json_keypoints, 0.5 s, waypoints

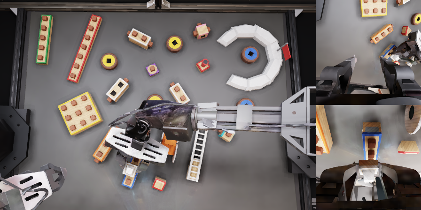R -70 70 72, -51 20 -83, -35 -94 -2, 30. L -79 226 186, 7 -23 -97, 37 -90 24, 50. Camera 3 0 712, 14 0 -99, 0 -100 0
{"right": {"points": [-9.0, 45.2, 172.4, -61.7, 93.3, 72.7, -79.1, 46.2, 71.8]}, "left": {"points": [-87.1, 252.9, 302.4, -65.8, 194.3, 194.1, -91.9, 256.8, 177.6]}}

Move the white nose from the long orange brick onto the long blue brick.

{"right": {"points": [-14.7, 45.7, 157.2, -73.4, 76.2, 56.6, -80.1, 57.3, 56.8]}, "left": {"points": [-87.7, 252.3, 302.5, -65.4, 193.9, 194.1, -92.3, 257.3, 177.5]}}
